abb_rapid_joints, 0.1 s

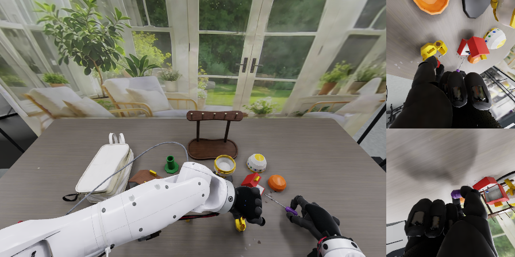R joints -117 -51 80 -96 -29 14 -19, 395 -329 35, 50 56 -66, -74 67 0, 14, tips -12 -138 203, -2 -152 194, -10 -118 108, 4 -115 107, 15 -113 96. L joints 49 -79 -17 -75 90 -38 2, 356 -162 71, -6 -3 -100, 13 -99 3, 7, tips -4 148 193, 0 150 177, -8 128 111, 4 125 96, 20 119 86. Camera 167 -8 616, 73 1 -68, 2 -100 0
T_ROB_R: MoveAbsJ [-117.2,-51.4,80.4,-96.0,-28.7,13.7,-18.6], vmax, fine, tool0;
T_ROB_R: g_MoveTo 14.0;
T_ROB_R: Set_thumb [-12.0,-138.1,203.5];
T_ROB_R: Set_index [-2.4,-152.5,194.1];
T_ROB_R: Set_middle [-9.7,-117.7,108.2];
T_ROB_R: Set_ring [4.2,-115.5,106.5];
T_ROB_R: Set_little [15.1,-112.8,96.3];
T_ROB_L: MoveAbsJ [49.0,-78.7,-17.3,-74.8,90.3,-37.9,1.7], vmax, fine, tool0;
T_ROB_L: g_MoveTo 6.7;
T_ROB_L: Set_thumb [-4.3,148.2,193.5];
T_ROB_L: Set_index [0.3,149.8,177.3];
T_ROB_L: Set_middle [-8.0,128.3,110.9];
T_ROB_L: Set_ring [4.4,124.9,96.4];
T_ROB_L: Set_little [20.3,118.7,86.2];

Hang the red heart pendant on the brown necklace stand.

T_ROB_R: MoveAbsJ [-116.3,-50.7,79.4,-98.9,-30.6,19.4,-15.7], vmax, fine, tool0;
T_ROB_R: g_MoveTo 0.0;
T_ROB_R: Set_thumb [-12.4,-138.6,203.3];
T_ROB_R: Set_index [-2.5,-152.8,194.2];
T_ROB_L: MoveAbsJ [51.2,-77.6,-21.4,-74.1,84.3,-38.0,1.4], vmax, fine, tool0;
T_ROB_L: g_MoveTo 0.0;
T_ROB_L: Set_thumb [-4.6,148.5,193.4];
T_ROB_L: Set_index [0.3,150.0,177.4];
